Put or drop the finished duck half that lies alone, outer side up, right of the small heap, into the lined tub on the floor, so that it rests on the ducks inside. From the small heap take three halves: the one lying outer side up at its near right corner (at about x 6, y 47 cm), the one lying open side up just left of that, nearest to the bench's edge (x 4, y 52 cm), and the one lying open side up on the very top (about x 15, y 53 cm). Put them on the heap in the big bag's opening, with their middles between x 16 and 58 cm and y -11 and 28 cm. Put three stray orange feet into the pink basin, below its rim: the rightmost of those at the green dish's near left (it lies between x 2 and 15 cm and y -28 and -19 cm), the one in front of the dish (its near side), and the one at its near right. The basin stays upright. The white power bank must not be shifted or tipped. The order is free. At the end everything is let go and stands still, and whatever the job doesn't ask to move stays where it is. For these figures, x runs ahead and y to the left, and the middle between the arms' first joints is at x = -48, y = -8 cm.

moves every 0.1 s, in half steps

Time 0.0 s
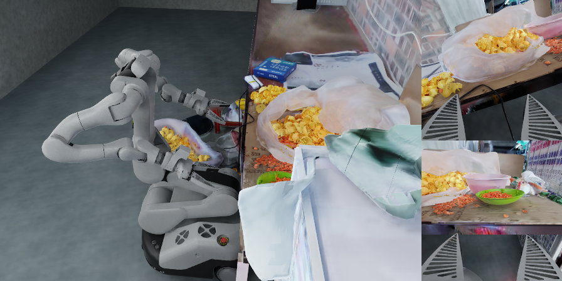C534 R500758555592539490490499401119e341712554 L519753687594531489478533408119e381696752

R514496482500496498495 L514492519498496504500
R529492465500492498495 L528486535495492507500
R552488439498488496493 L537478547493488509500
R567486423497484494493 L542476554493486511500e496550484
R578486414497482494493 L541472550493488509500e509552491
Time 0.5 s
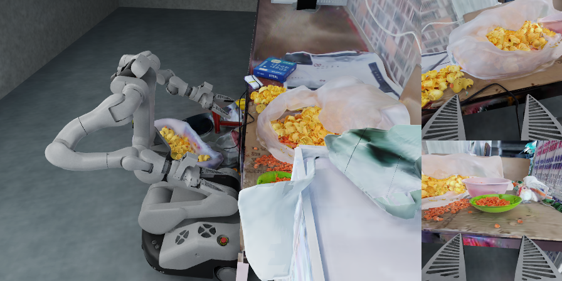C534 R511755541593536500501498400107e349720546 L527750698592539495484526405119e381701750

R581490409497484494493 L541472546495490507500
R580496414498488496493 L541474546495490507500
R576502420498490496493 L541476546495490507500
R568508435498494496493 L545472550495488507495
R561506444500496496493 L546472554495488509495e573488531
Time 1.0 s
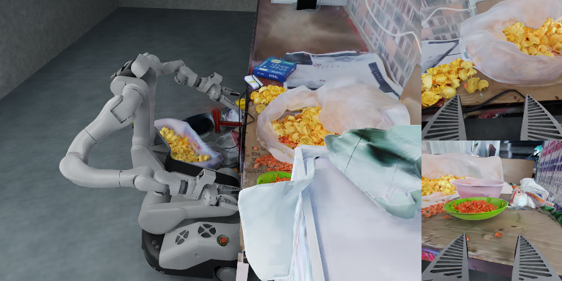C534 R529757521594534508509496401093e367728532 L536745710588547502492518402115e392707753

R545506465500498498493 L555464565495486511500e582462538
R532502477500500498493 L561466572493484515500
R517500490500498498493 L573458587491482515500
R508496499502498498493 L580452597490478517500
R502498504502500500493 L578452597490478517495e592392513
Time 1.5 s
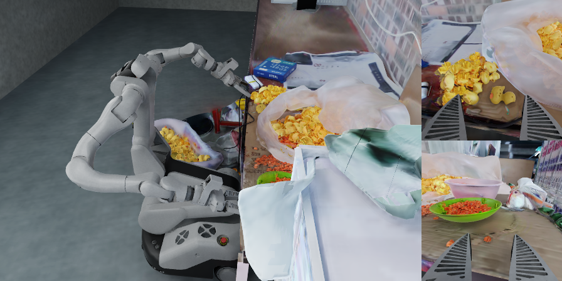C534 R534758516594533508510496401080e373730529 L550738729580559510506509401114e412694760

R502498504500500500493 L577452591492480517495e587394501
R500500504500500500493 L563482572492484519495
R500502504500500500493 L557482565493486515500
R500502502500500500493 L545490546495490509500
R500500500500500500493 L535498533497494506500
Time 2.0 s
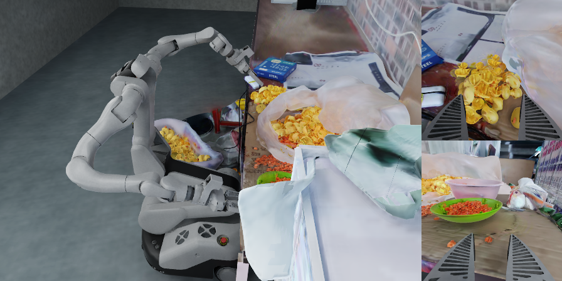C534 R534758517594533508510496401065e373730529 L567731749570569516520503402106e431675759

R500500500500500500493 L526504523
R500500500500500500493 L522506518498498502500
R500500500500500500493 L526500521498496500500
R500500500500500500493 L539478524498496496500
R500500500500500500493 L549474525497496494500
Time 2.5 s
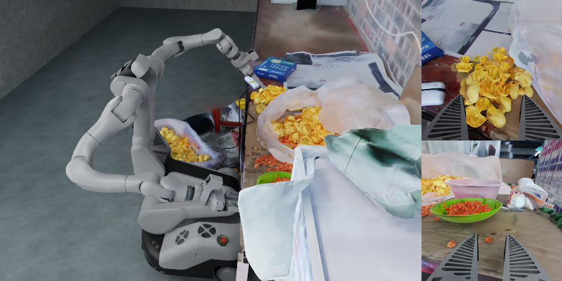C534 R534758517594533508510496401050e373730529 L571741755564575517523503403106e438676757

R500500500500500500493 L555480527497498492500
R500500500500500500493 L557488530499498492500
R500500500500500500493 L551508529499498494500
R500500500500500500493 L548492521499500490500e524524500
R500500500500500500493 L536492517499500492500e520540502
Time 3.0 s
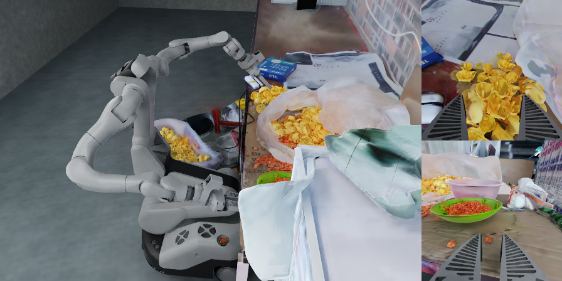C534 R534758517594533508510496401036e373730529 L582744762566573518524502403106e446679757

R500500500500500500494 L514508501
L506502495
hold
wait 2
R515506507 L509508507502502502500
R527512511 L517514510502504502500
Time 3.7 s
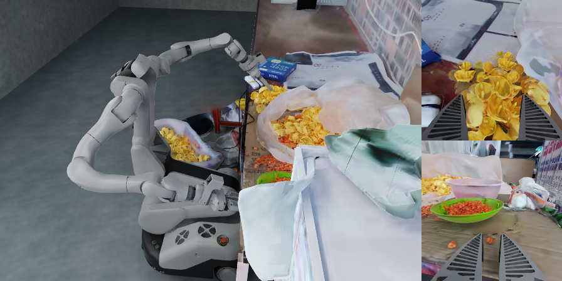C534 R536759518594533509510497401032e374731528 L584747762566573517522502403106e448683757

R531510507 L527506507e522536496
R529508505 L527512505500504498500e524540496
R518510502 L524524496
R508510497 L522522498
R503508494 L518514500
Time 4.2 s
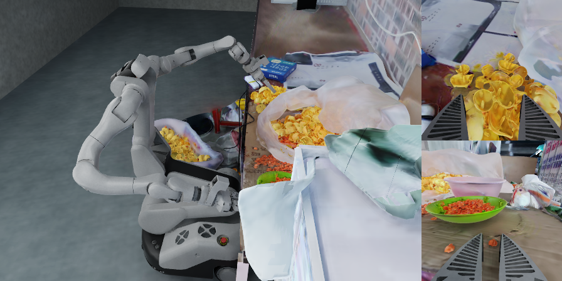C534 R540762519594533509510497401032e378733527 L590752764567573516520503402106e453689755

R502506496 L516510498
R502506498 L512508501
R502506498 L510504499
R500506498 L506502499
R500508498
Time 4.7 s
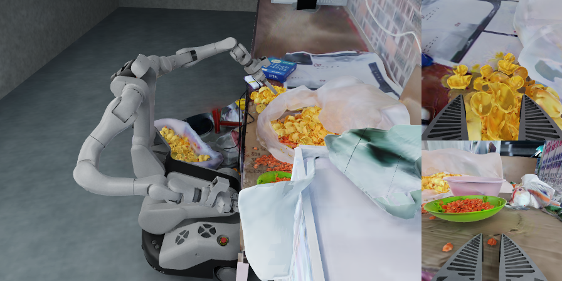C534 R541763519594533508510496401032e379733527 L592754764567573516520503402106e455690755

R500508498
R498508498
R498508498
R498508498
R498508498
R498508498
R498508498
R498508498
R498508498500500502495 L500500500500500500495
R498508498500500502495 L500500500500500500495
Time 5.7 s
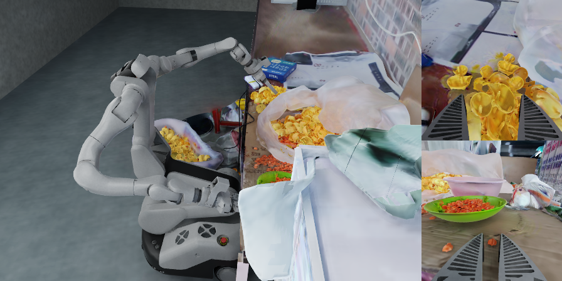C534 R541763519594532509510496401029e379733528 L592754764567573516520502402102e455690755

R498508498500500502493 L500500500500500500493
R498508498500500500493 L500500500500500500493
R498508496500502500493 L500500500500500500493
R497506494500502502493 L500500500500500500493
R497506492498502502493 L500500500500500500493
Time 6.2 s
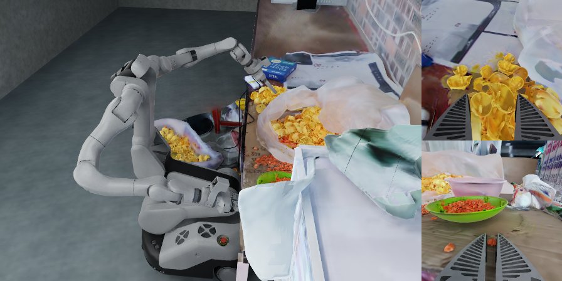C534 R541763520594532509511497401016e379733528 L592754764567573516520502402087e455690755

R497506492498502502493 L500500500500500500493
R497506492500502502494 L500500500500500500493
R497506494500500502495 L500500500500500500493
R497506494500500502495 L500500500500500500495
R497506494500502502495 L500500500500500500495
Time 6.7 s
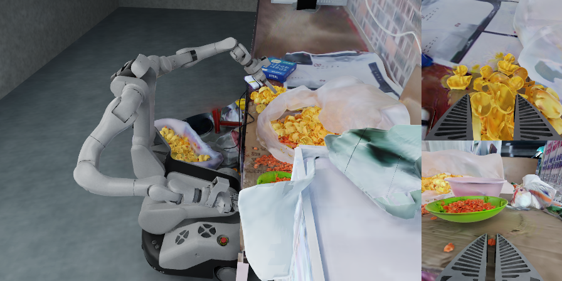C534 R541763520594532509511497401014e379733528 L592754764567573516520502402083e455690755

R497506494500502502507 L500500500500500500507
R497506494
R497506494
R497506494
R499484494 L498478500
R501462494502500500500 L494456501
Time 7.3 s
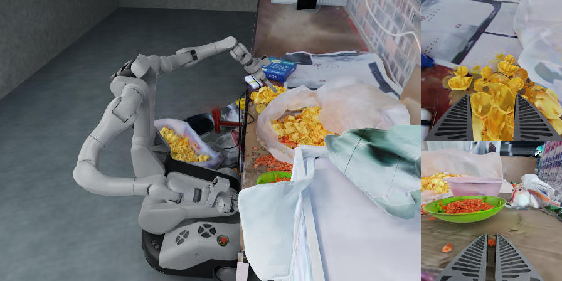C534 R541761519594533508510497401014e380733527 L592751764567573516520502402083e456689755

R510422501504498496500 L494436484498504500500
R517400506506496495500 L497424470500508500500
R544404520504496496500 L507436433500518498500
R571416529504494496500 L516450398500526498500
R599434540502494498500 L518460378498530500500
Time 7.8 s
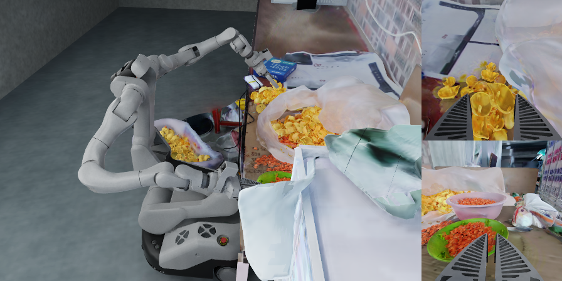C534 R549743521595530512512501401014e387731521 L592739752568573509510503401083e458686754

R615452543 L521456371498532500500e533476489
R617450541496496498500 L521456367500532498500e535472486
R612442533496496496500 L523444373500528496500
R601442524498498496500 L521460367498526498500
R595436521497498494500 L520466363498524498500
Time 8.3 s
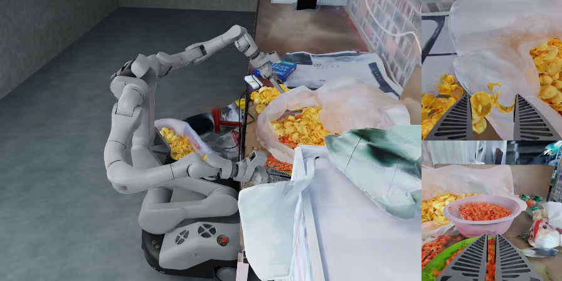C534 R577739533593533516516501401014e418725514 L598731717567573490482502402083e470682748

R595440523498498496500 L521474367498520498500
R597442524 L523478365500516498500
R603448526500500500500 L521490365500512498500e550484461
R603466530499500508500 L522492363498508498500e548480459
R601478530497502514500 L525484371
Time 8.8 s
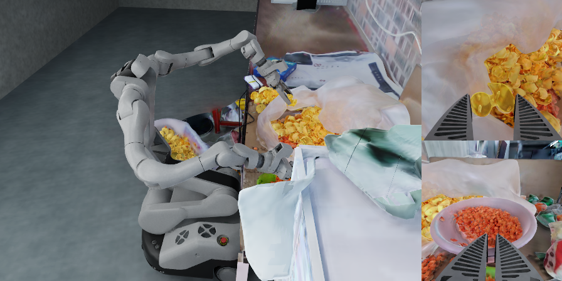C534 R600738541590541515517500401014e446724521 L603730684566573483473503404083e483680738

R597490528498502518500 L525494367
R585506528498504524500 L520504363
R575514527499504526500 L520506361e551484431
R563516524498504524500 L520520375e542482436
R554514521498504522500 L524520395
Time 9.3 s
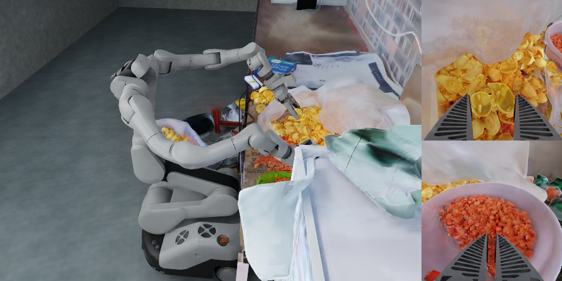C534 R618747545578562510512500401014e475713537 L609735653566573483472502404083e495679723

R540510518498502516500 L521540428
R532502517499500512500 L515554448
R517498512501500506500 L507550471e508506483
R511484509 L504538483e503498492
R502492504502500500518 L508508495
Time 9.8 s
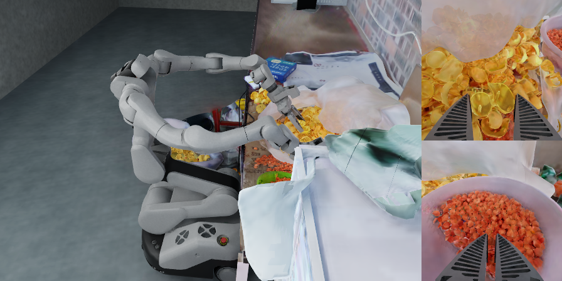C534 R623749547573568509512500401017e484704547 L612745643566573482472502404083e499681716

R502494502502500500518 L502504502
R502496502502500500511 L498502500500500500517
R500496502 L498502500500500500517
R500496502 L498502500500500500510e498486502
Le498486502
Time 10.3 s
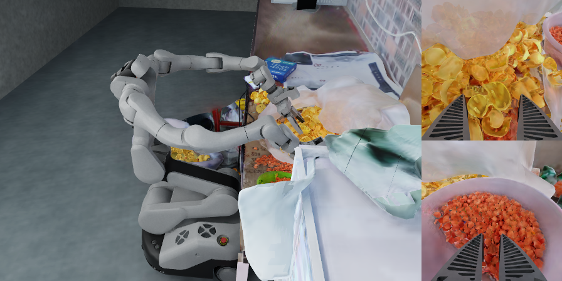C534 R623748548573568509512501401031e485703547 L612747644566573483472503404099e499680716

L502488500
hold
L496506498
L496506500
hold
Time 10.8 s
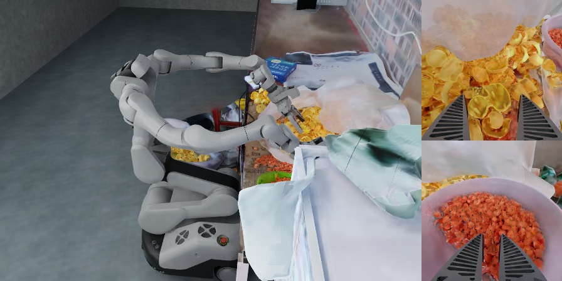C534 R623748548573568509512501401031e484704547 L612746644566573482472502404099e499679717

hold
hold
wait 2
R488482501501500492500 L492480501
R476462504500500484500 L484458504
R458460502500500478500 L476436517
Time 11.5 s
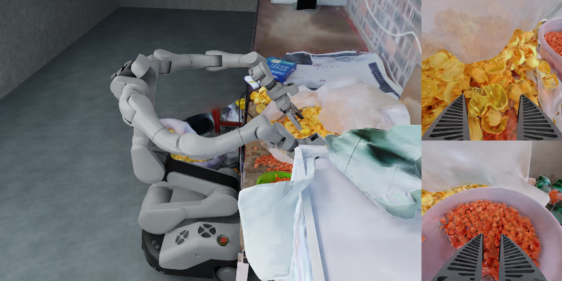C534 R621740548579561510511501401031e478710541 L609740644566573482472501404099e498677719

R448456505501500474500 L466424525502502502500
R430462503501500474500 L466442560505504506495e474444541
R414466505501500474500 L469460588505504508495e465444552
R390492501500504480500 L472468617505504508493
R371516501501506486500 L467482628505506512493
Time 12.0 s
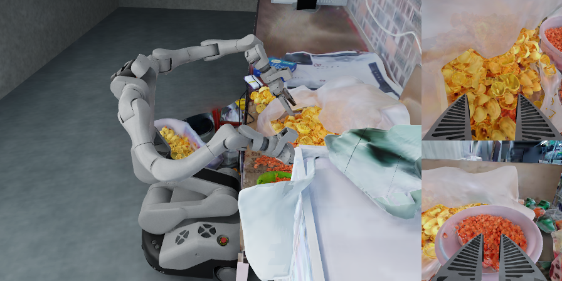C534 R603728547591542508509500400031e457727529 L601730659561577481468502405091e491667728

R370532503501504490500 L463492632505506514493
R374536505501504492500 L465492634505504514493
R380536506499504494500 L469494628507504513493e463460530
R384536508502504496500 L469496614505504512493e458430522
R380536508502508496500 L478480599503502508493
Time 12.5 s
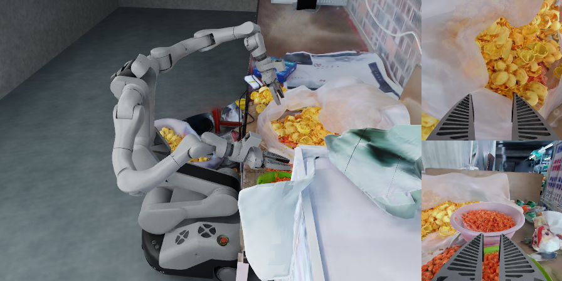C534 R569730545595531502502499400031e420739524 L590733691547586481462501408074e481657737

R374540507501512494500 L488462586502500502493
R372546505502522496500 L484474580502502502493
R372554503502530498500e367524558 L480484580502502504493
R396548504502536500500e412530567 L476488583503502506493
R416554508504538504500 L476488585503500506493
